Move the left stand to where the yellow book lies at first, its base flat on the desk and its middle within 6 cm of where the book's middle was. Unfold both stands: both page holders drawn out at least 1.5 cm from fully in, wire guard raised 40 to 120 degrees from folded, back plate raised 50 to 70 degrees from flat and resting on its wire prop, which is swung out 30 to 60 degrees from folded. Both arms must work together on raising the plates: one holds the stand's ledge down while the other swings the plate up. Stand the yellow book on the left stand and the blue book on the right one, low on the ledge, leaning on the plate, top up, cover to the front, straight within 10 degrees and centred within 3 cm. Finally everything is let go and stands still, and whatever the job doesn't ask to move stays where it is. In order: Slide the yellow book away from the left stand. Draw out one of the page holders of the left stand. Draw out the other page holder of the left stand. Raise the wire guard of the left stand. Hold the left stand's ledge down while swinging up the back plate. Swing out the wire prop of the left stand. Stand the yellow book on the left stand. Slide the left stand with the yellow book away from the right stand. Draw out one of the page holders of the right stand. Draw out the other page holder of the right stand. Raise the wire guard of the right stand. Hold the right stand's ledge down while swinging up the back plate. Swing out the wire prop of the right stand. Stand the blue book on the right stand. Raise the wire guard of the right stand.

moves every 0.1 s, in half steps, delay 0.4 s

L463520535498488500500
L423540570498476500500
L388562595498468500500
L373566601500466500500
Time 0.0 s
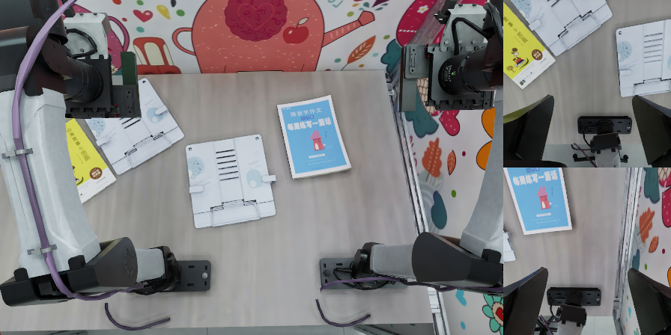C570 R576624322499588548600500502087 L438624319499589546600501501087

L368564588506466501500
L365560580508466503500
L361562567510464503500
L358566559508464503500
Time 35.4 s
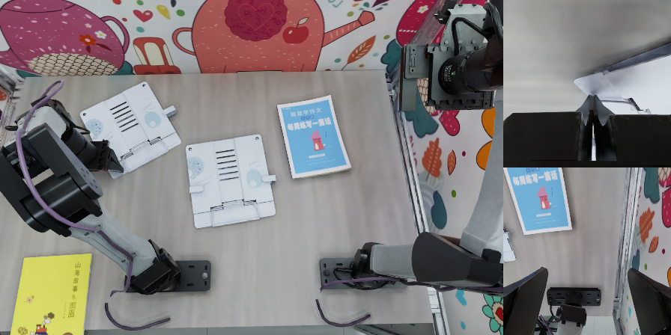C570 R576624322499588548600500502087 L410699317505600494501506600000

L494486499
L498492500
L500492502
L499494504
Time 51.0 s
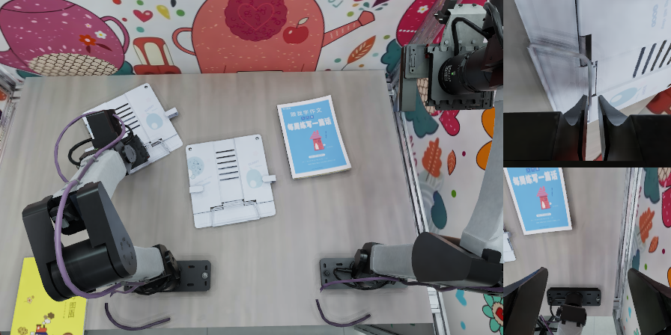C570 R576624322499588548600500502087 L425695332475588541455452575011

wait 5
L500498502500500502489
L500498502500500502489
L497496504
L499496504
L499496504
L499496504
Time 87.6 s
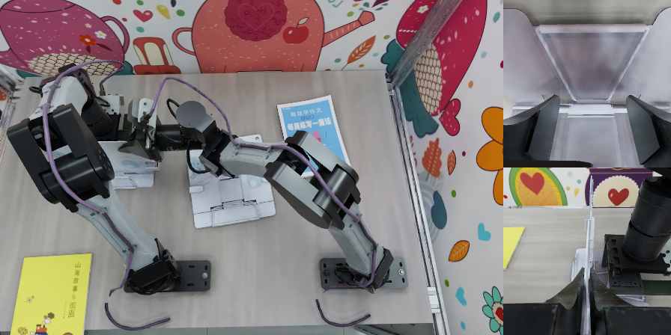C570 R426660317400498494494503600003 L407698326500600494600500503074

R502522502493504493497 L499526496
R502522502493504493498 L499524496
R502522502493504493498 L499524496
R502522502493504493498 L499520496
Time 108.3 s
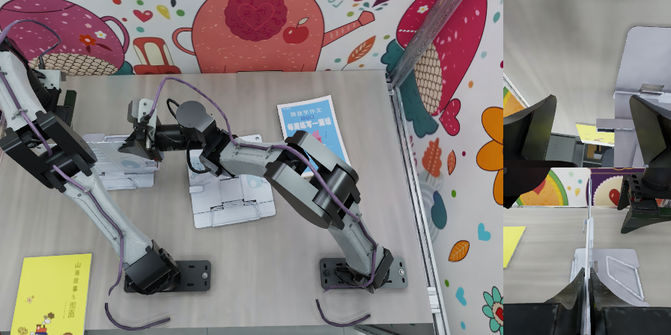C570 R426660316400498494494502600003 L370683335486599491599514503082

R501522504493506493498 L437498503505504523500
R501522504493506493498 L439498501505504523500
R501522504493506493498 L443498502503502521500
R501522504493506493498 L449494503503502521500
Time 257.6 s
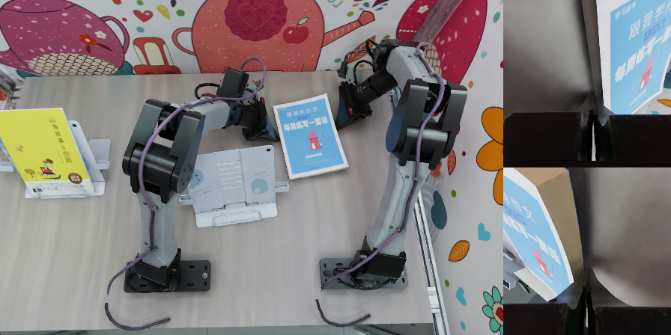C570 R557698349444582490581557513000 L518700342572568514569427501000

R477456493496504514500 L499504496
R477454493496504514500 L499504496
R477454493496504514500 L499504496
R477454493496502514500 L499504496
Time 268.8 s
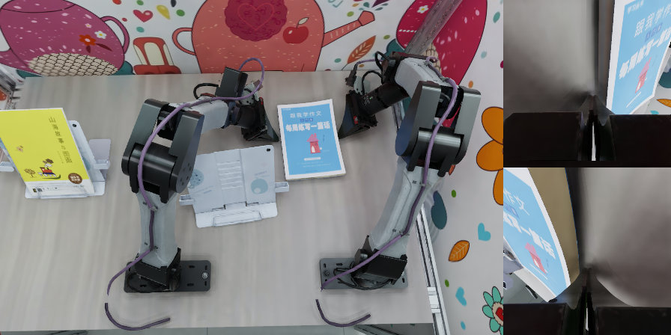C570 R560700344441581495580559507000 L517700342572568513569427501000

R494496499 L503504494
R494496499 L503504494
R494496499 L503504494
R496496499 L503506494
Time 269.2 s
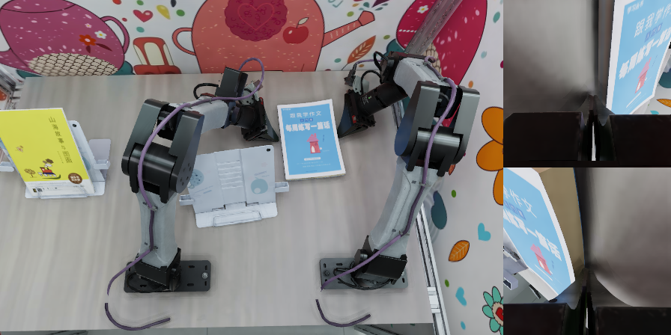C570 R558700344440580495579561506000 L517700342572568513569427501000

R496496497 L503504494
L503504494
L503504494
L503504494
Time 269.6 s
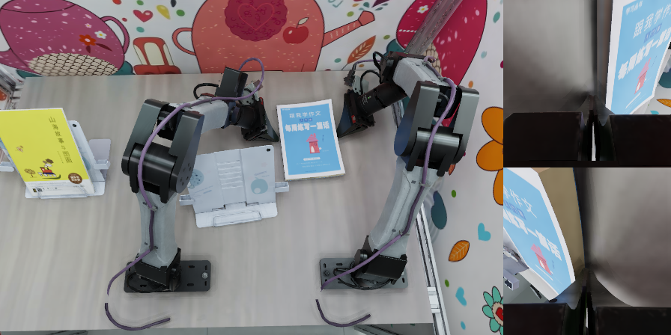C570 R558699344439579495579561506000 L517700342572568513569427501000

L503506494
R494498497 L503504494
R488496498 L503504494
R490496499 L503506494
R488494496 L503504494
R486490498 L503504494
R484486498 L503504494
R482484497 L503504494
R484484498 L503504494
R484484498 L503504494
R484484498 L503504494
R484484498 L503504494
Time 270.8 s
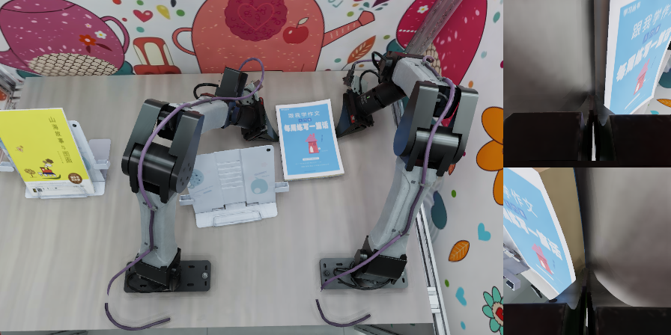C570 R557699344440579494579561506000 L517700342572568513569427501000

R484484498 L503504494
R484486498 L503504494
R484490498 L503504494
R486494496 L503504494
R486498496497502506500 L503504494
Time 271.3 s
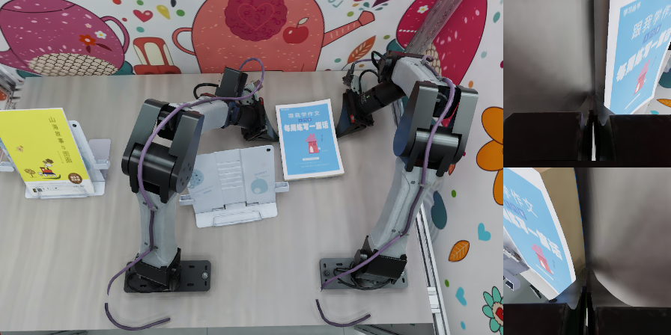C570 R557699344441580495580560506000 L517700342572568513569427501000

R486498496497500506500 L503504494
R486498496497500506500 L503504494
R488498496497500506500 L503504494
R488498496497500506500 L503504494
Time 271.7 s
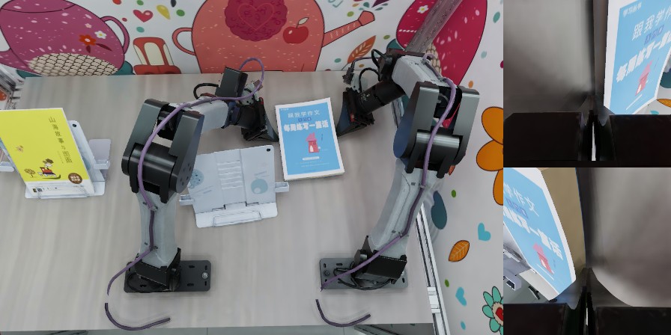C570 R557698344441581495580559506000 L517700342572568513569427501000

R488498496497500506500 L503504494
R486498496497500506500 L503504494
R488498496497500506500 L503504494
R488498496497500506500 L503504494
R488498496497500506500 L503504494
R486492502497500506500 L503504494
R485488506497500506500 L503504494
R485482506497500506500 L503504494
R485478506497500506500 L503504494
R485472506497502506500 L503504494
R484468502497502508500 L503504494
R484466500497502508500 L503504494
R482460499497500508500 L503504494
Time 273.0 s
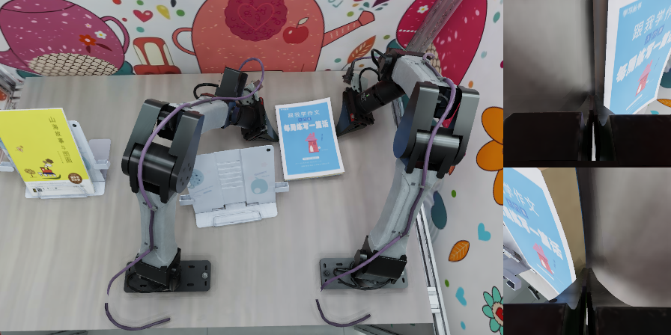C570 R557697345442581495581559507000 L517700342572568513569427501000

R482458499497500508500 L503504494
R482460499497500508500 L503504494
R482468499497500508500 L503504494
R484474500497500508500 L503504494
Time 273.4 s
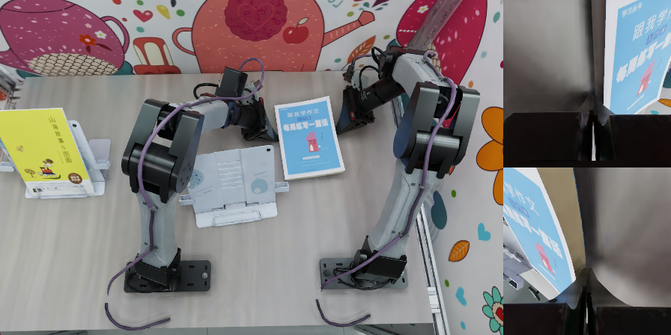C570 R557695345442581496581558507000 L517700342572568513569427501000

R484480500497500508500 L503504494
R486482500497500508500 L503506494
R486482500497500508500 L503506494
R486482500497500508500 L503504494
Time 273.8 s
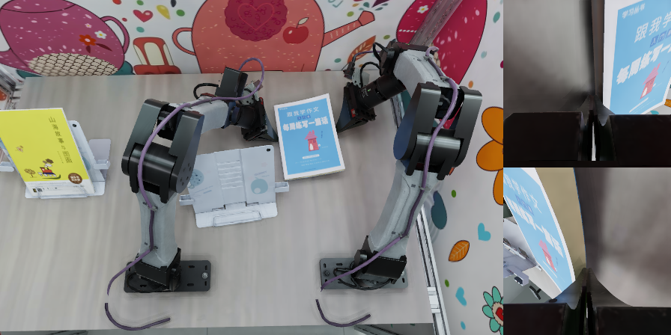C570 R556693345442581496581558507000 L517700342572568513569427501000

R486486500497502508500 L503504494
R488490500497502506500 L503504494
R488494500499502506500 L503504494
R490494503499502506500 L503504494
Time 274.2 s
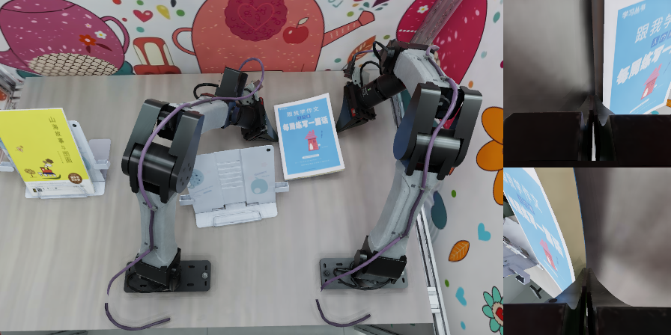C570 R556691345442581495581559507000 L517700342572568513569427501000

R490494503499500506500 L503504494
R490494503499500506500 L503504494
R490494503499500506500 L503504494
R490496503499500506500 L503504494
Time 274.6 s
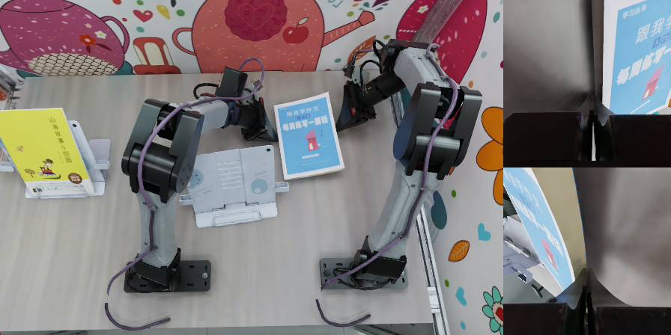C570 R556691345442581495581559506000 L517700342572568513569427501000

R490498503499500506500 L503504494
R490498503499500506500 L503504494
R490498503499500506500 L503504494
R490498503499500506500 L503504494
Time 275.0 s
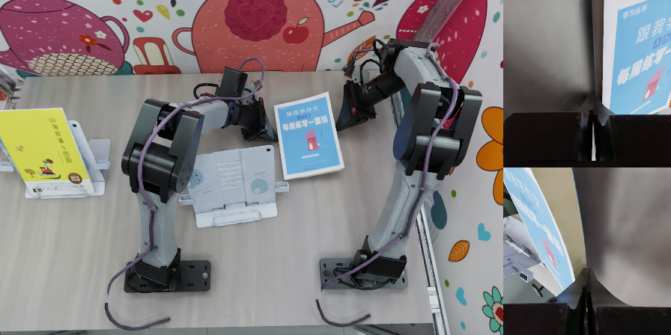C570 R556691345442581495581559506000 L517700342572568513569427501000

R490498503499500506500 L503504494
R490498503499500506500 L503504494
R490498503499500506500 L503504494
R490500503501500506500 L503504494
R490500503501500506500 L503504494
R493494503501500506540 L503504494
R495488503501500506540 L503504494
R493480503501500508534 L503504494
R482474501498500512507 L509504493
R478470501498500512500 L509504493
R473466502499498510500 L509504493
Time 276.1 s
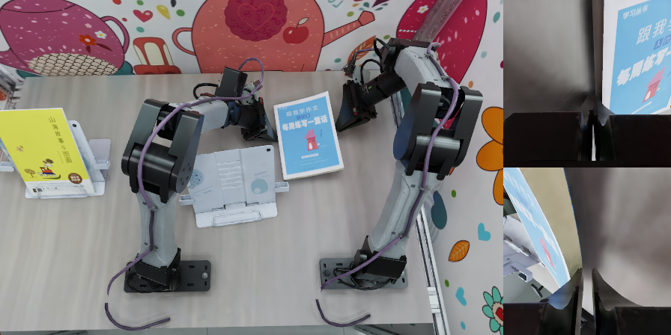C570 R558690345444582495582557506037 L517700342572568513569427502000

R469462502501498506500 L509504493
R467460503 L509504493
R463464503 L509504493
R463470507 L509504493
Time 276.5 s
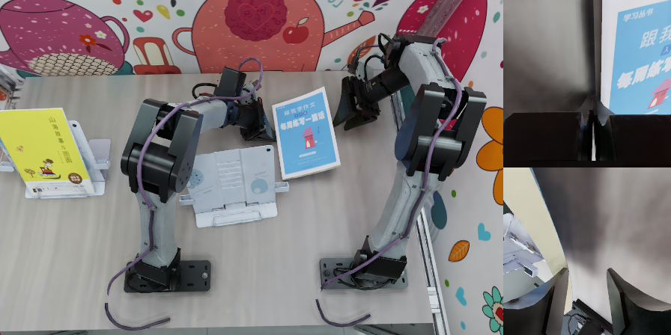C570 R556685345441580494580559505042 L517700342572568513569427502000

R464480509501500506500 L509504493
R468490512501500510500 L509504493
R472502514502500516500 L509504493
R478510515503500521500 L509504493
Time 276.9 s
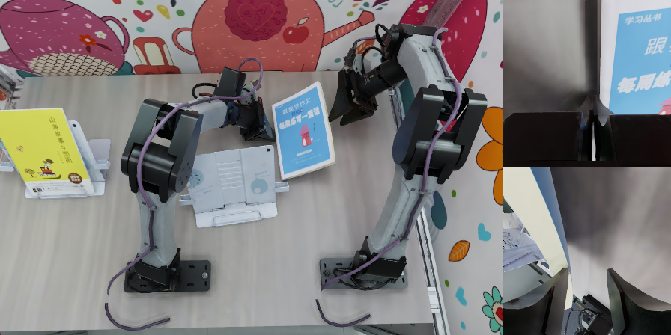C570 R551678344439579494579561505042 L517700342572568513569427502000

R483516518505498523500 L509504493
R494526517505498521500 L509504493
R508532517504500517500 L509504493
R512540514502500514500 L509504493
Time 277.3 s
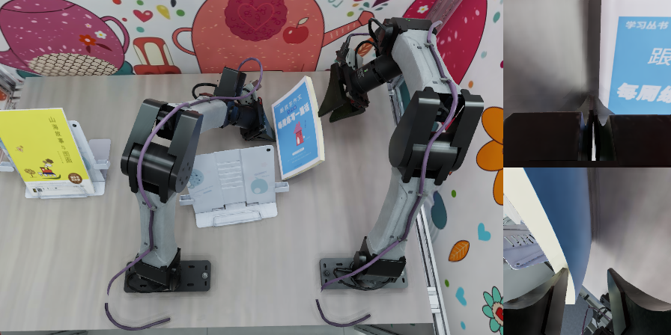C570 R541669343429570493570571502043 L517700342572568513569427502000

R514546512500498512500 L509504493
R515552510500498512500 L507504493
R521556509499498506500 L507504493
R521558509502498502500 L509504493
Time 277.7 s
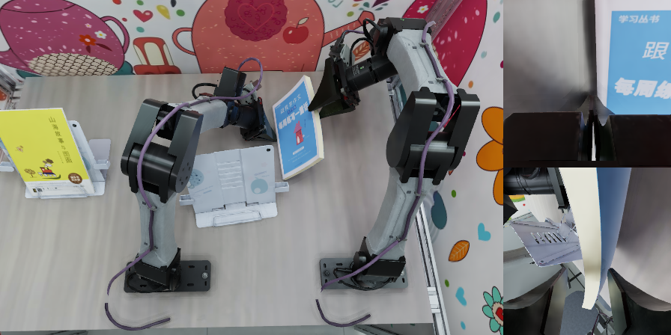C570 R536666344421561494561580503044 L517700342572568513569427502000

R521558509502498502500 L509504493
R523560509 L509504493
R527562510503496494500 L507504495
R533566511501496490500 L507504493
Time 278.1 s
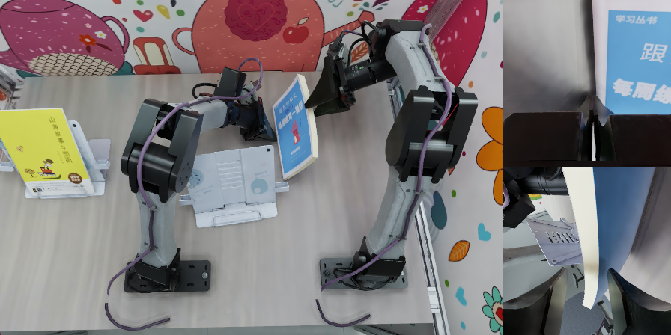C570 R534664344415552494552585502044 L517700342572568513569427502000

R535566509501496490500 L509504493
R535566509502498488500 L507504493
R537564511504498488500 L507504495
R535558509504498486500 L507504495
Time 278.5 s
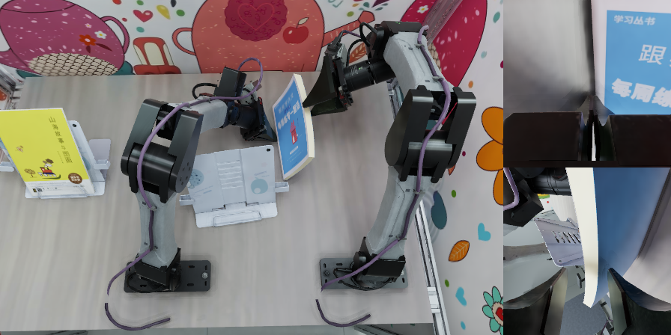C570 R532663344412548494548588502044 L517700342572568513569427502000

R529548508504498486500 L507504495
R525534506506498489500 L507504495
R517520506505500491500 L505504495
R508510503503500494500 L505504495
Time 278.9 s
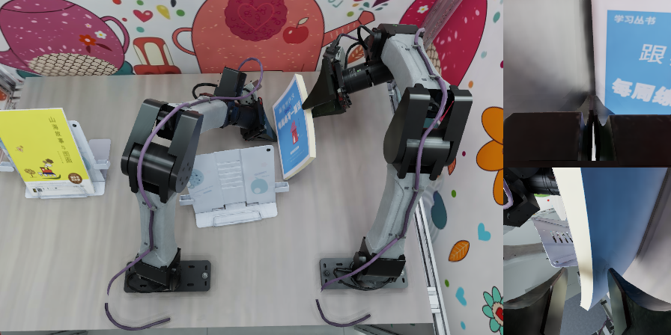C570 R532667344412547492547588501044 L517700342572568513569427502000

R500504502 L505504495
L503504494
R496496501 L503504496
R496494501 L503504494
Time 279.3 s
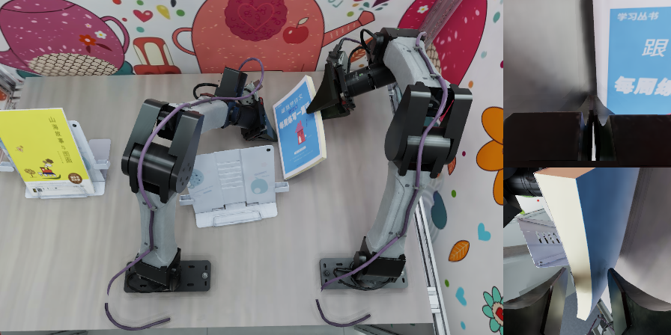C570 R536671345415552493552585503044 L517700342572568513569427501000

R498494502 L503504494
R498494502 L503504496
R498494502 L503504494
R498494500 L503504496
R498494500 L503504496
R498494500 L503504496
R495500507501500492500 L503504496
R492504513503498480500 L503504496
R491508519504498470500 L503504496
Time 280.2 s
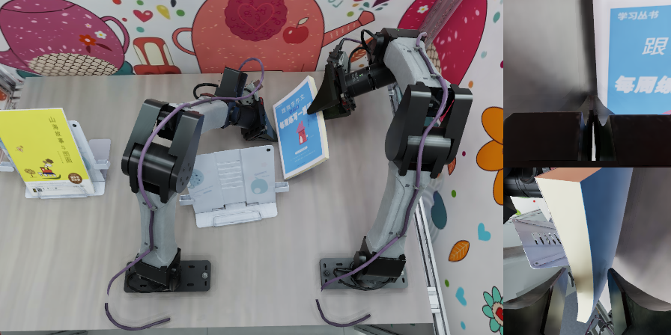C570 R536672345415553493553585503044 L517700342572568513569427501000

R488510525508496461500 L503504496
R486508526510494457500 L503504496
R488508529510496457500 L503504496
R492508529512496459500 L505504497
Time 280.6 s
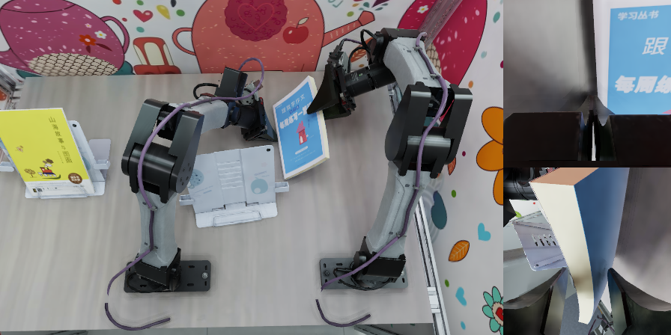C570 R536673345418557493557582501044 L517700342572568513569427501000

R496508530512498461500 L505504497
R498508528511498467500 L503504496
R498510530511498467500 L503504496
R498512530509498467500 L503504496
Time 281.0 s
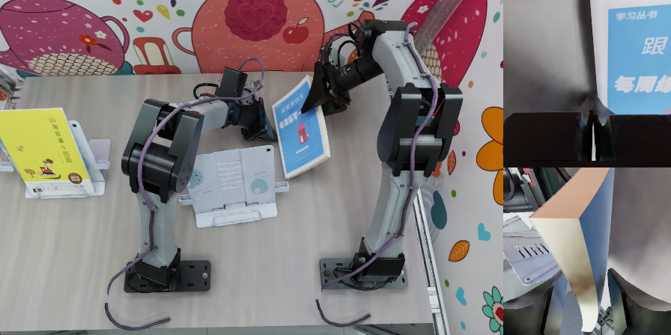C570 R534674347428569491569572503044 L517700342572568513569427501000

R498514528508498469500 L503504496
R499512520505498477500 L503504496
R503508510505498482500 L503504496
R505506509504498486500 L503504496
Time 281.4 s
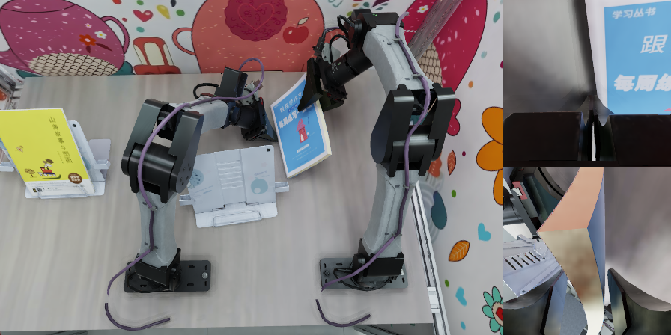C570 R533675350440580492580560506044 L517700342572568513569427501000

R505504507504498488500 L503504496
R505504509503498490500 L503504496
R503504508503498490500 L503504496
R501502506503498492500 L503504496
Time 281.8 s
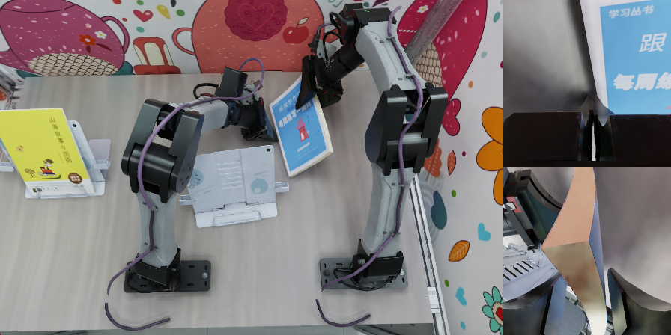C570 R532676352445583493583555507044 L517700342572568513569427501000

L503504496
L503504496
L503504496
L503504496
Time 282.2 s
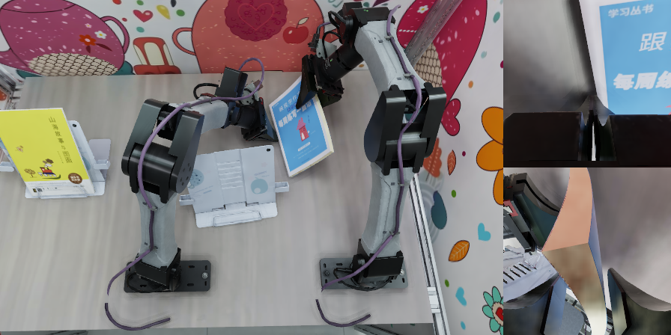C570 R533676353448585494585552508044 L517700342572568513569427501000

L503504496
L503504496
R500500498500500500460 L503504496
R500500498498500500460 L503504496
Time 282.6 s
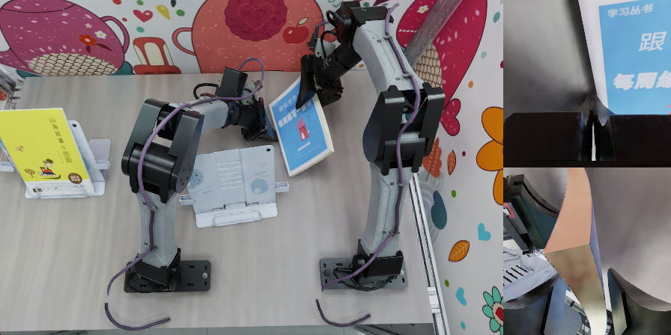C570 R533677353450586494586551509044 L517700342572568513569427501000

R500500498498500502475 L503504496
R502502498498502500485 L503504496
R502504498498502500486 L503504496
R502504498498502500486 L503504496
R502504498 L503504496
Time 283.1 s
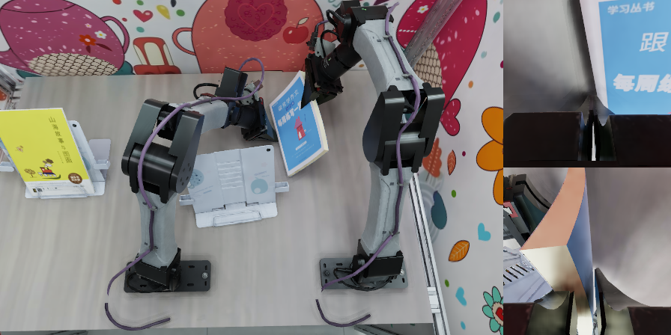C570 R533676353449586495585551510015 L517700342572568513569427501000

R502504498 L503504496
R503504496 L503504496
R502504498 L503504496
R502504498 L503504496
R502504498 L503504496
R502502498 L503504496
R500504498 L503504496
R500504498 L503504496
R501504496 L503504496
R500502498 L503504496
L503504496
L503504496
L503504496
R500496498500502500490 L485486494
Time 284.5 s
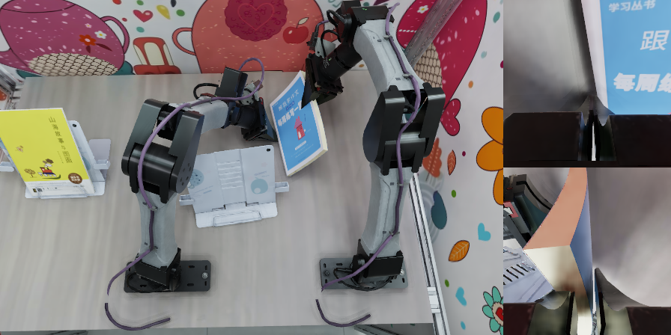C570 R533676353449586495585552509015 L517700342572568513569427501000

R502488498502502500490 L465466491
R504478501504506503490 L425442487
R506470503507508505490 L385420484
R509456511513512508490 L353404485507498505500
R510444518518516513490 L344390490517498506500
R511432526522520517490 L347386484527502512500
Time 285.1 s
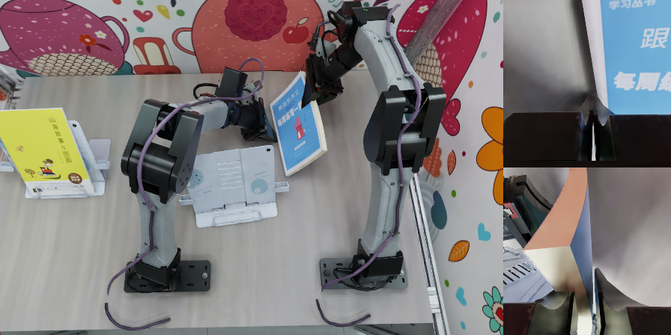C570 R532676352447585494585553506015 L515700340571570512570429500000

R513418534525524524490 L346394476530504516500
R513408540528526528490 L341406469529502520500
R504398543531526535490 L337412465529502524500
R492390541533522541490 L341414465531502527500
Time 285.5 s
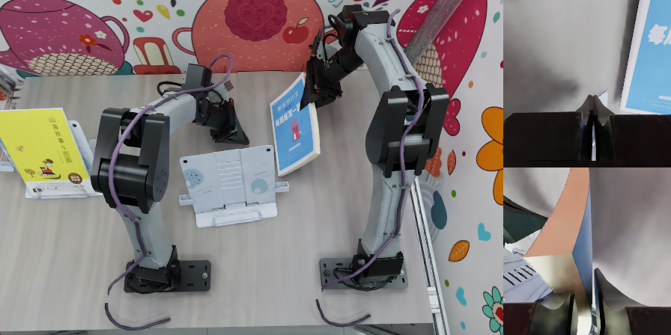C570 R532676351445583496583555499014 L491692338564575515576435502000

R482382540534520545490 L347416466531504527500
R479382537534514543490 L371422457531514527500
R479384533535512541490 L390428448529522526500
R480388529533506537490 L414432435529536526500
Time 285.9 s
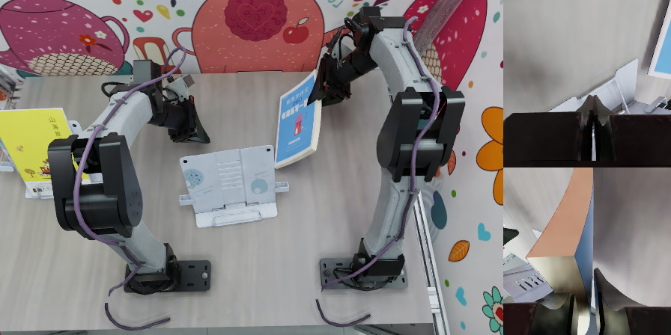C570 R536675354442581505580558487014 L468684334555580523583444497000

R482390526533504535490 L428436423526544528500
R484396524534500529490 L442444413524550528500
R485400520533496525490 L451452406522552527500
R488402516533494521490 L455458405520552527500
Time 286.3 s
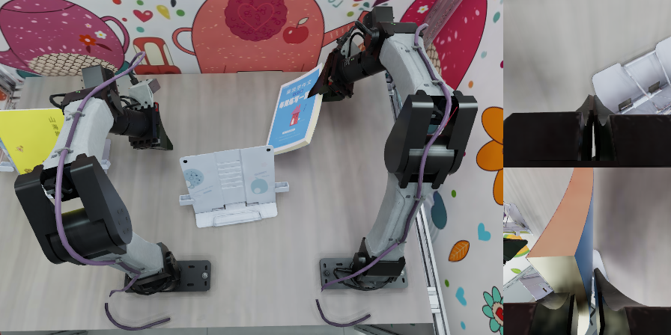C570 R536671357434573515570568478014 L446678325543586527590459486000

R488404516533492521490 L454458409520550527500
R488404514534492519490 L468462439517536521500
R488404514534492519490 L484466467515522510500
R490412513532492517490 L496470487512510504500
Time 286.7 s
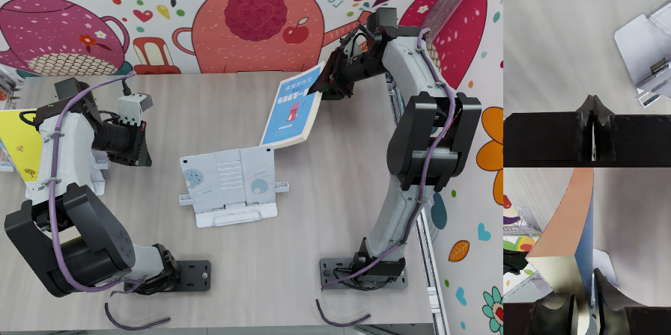C570 R535670358431571517566571475014 L437675312537590523588474460000

R488430510526492514490 L499472494510502499500
R491454509519492511490 L500470498510496499500
R493478507509494507490 L500470498510494497500
R495494503503496505490 L502472500510494497500
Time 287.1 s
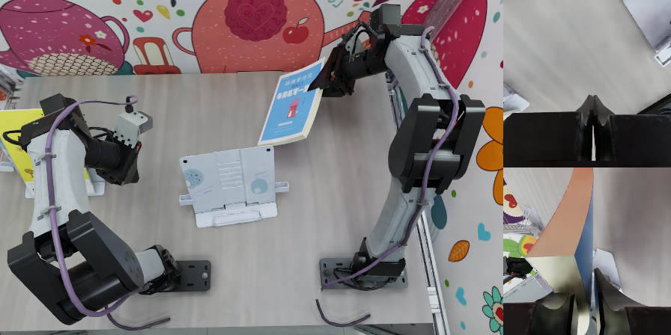C570 R535664358429567522564575480014 L433674304533592520582483445000

L501478504508496497500
R500506502 L505486509507498497500
R502508502 L505490511505500497500
R502508502 L503490510
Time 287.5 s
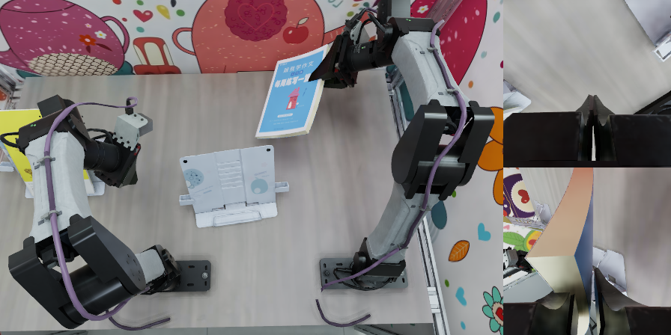C570 R534657359425561525560579488014 L433672303532592522582485445000

R502508502 L501492510
R502508500 L499496506
R500510500
R500510500
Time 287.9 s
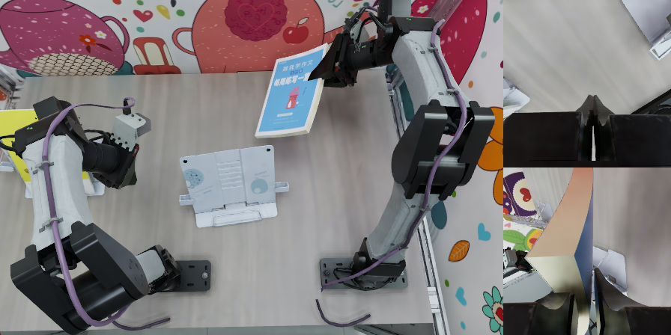C570 R534657360424561525560579489014 L433671303533591523582484445000

R500510500
R500508500495504507490
R498506502492506515490
R496502501490508529490
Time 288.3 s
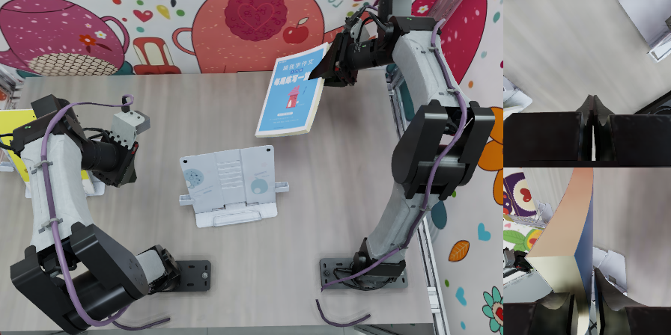C570 R534657360424560525560579490014 L433670304533591525582485445000

R492502497484510542490
R487498492483508550490
R483486490484508554490
R476474486492502553490
R471464480497500550490
R466452471504494543490
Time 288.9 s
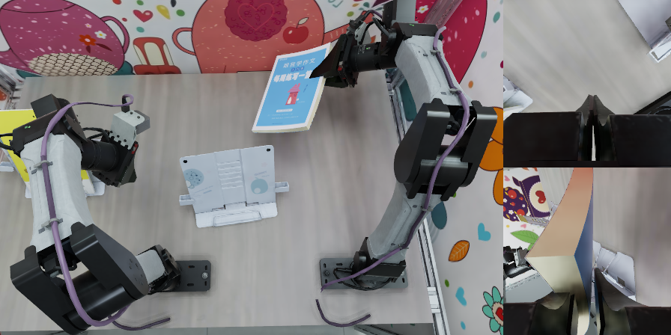C570 R534658360418550527547587483014 L433670304533591525582485445000

R465440465511492538490
R458430458518488533490
R454432451520486527490
R444436442525482522490
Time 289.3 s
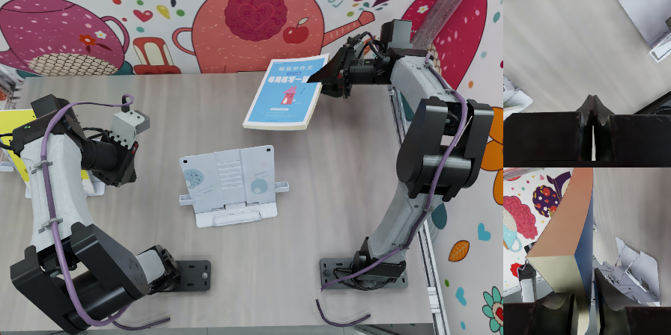C570 R531660358409532526526593474014 L433670304533591525582485445000

R439442435528480518490
R436444426533478513490
R436444424539478510490
R454450443533484507490
